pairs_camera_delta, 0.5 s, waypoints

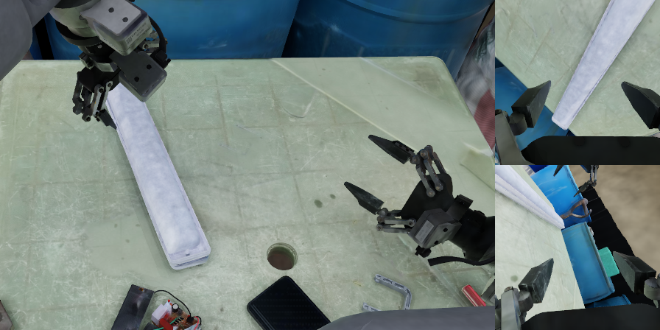R 156 -3 763, -77 -53 34, 31 -79 -54, 79. L -152 -84 766, 10 40 91, -64 72 -25, 88. Camera 700, 14 -61 -78

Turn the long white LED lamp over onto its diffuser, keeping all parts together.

R: position x=-33 y=-4 z=+13 rotation rx=+18.9 ry=+1.7 rz=-11.9 grip=-1 | L: position x=+7 y=+5 z=+26 rotation rx=-6.3 ry=-3.7 rz=+32.2
